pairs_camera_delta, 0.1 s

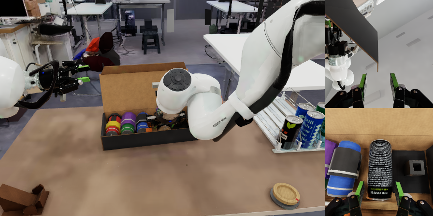R 4 67 892, -11 40 91, 98 -9 15, 62. L -286 -130 867, 99 -15 4, -15 -86 48, 45. Camera 564, 0 -86 -52

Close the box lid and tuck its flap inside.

R: position x=+0 y=+1 z=+0 rotation rx=-0.1 ry=+0.2 rz=-0.1 grip=+5 | L: position x=+0 y=+0 z=+0 rotation rx=+0.0 ry=+0.0 rz=-0.1 grip=-1
